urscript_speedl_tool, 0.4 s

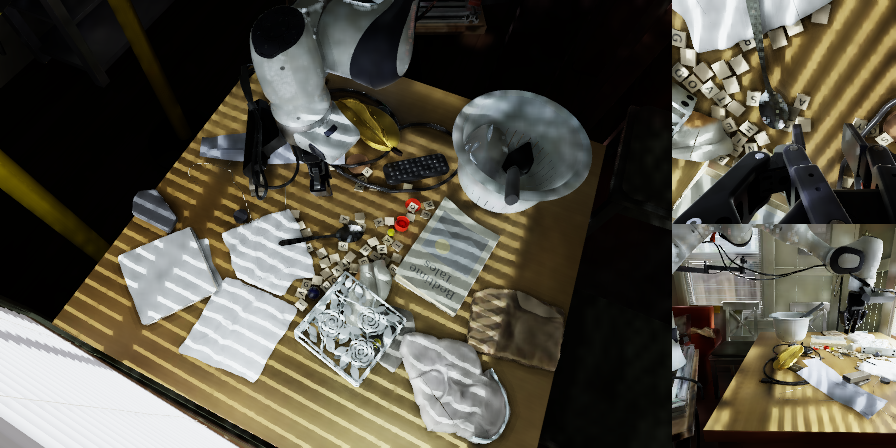R -17 691 436, 15 99 -1, -2 1 100, 34. Camera 834, 0 89 45, 100 0 0

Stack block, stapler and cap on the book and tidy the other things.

speedl(in_tool([0.015, -0.048, 0.040, 0.01, 0.02, -0.16]), a=5)
rq_move(168)
